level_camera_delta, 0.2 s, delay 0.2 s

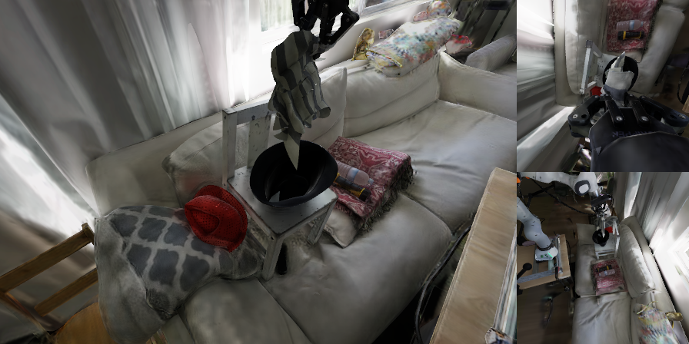R 96 180 547, -19 96 20, 70 28 -65, 26. Camera 843, -5 69 72, 100 7 0

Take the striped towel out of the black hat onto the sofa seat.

R497500497497497499474
